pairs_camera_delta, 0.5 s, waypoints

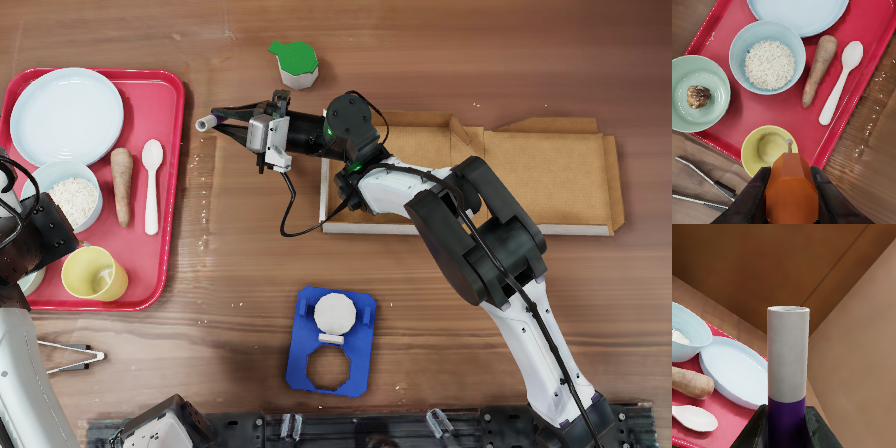R -159 -144 819, -99 -16 -5, 17 -92 -37, 15. L -333 4 665, -21 -19 96, 88 -46 10, 18. Camera 905, -1 -29 -96

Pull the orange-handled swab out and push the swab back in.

R: position x=+0 y=-1 z=-1 rotation rx=+0.2 ry=+0.4 rz=+0.2 grip=-15 | L: position x=-14 y=+18 z=+12 rotation rx=-5.0 ry=-0.3 rz=-5.5 grip=-18
